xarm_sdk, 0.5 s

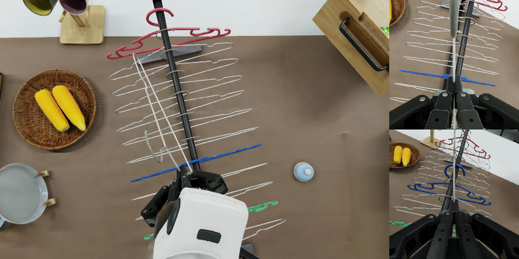R 337 -45 367, 79 24 -56, 40 -90 18, 3. L 460 23 446, 50 6 -87, 40 -90 16, 4. Camera 467 2 874, 16 0 -99, -2 -100 0
right.set_servo_cartesian([336.6, -45.0, 367.4, 162.6, -53.9, 38.1])
right.set_gripper_position(30)
left.set_servo_cartesian([459.8, 23.5, 446.2, 169.5, -28.3, 28.7])
left.set_gripper_position(34)

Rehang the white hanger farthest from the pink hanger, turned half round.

right.set_servo_cartesian([336.6, -45.4, 367.2, 163.1, -53.7, 38.1])
right.set_gripper_position(191)
left.set_servo_cartesian([458.3, 21.2, 448.3, 169.7, -27.7, 28.2])
left.set_gripper_position(4)
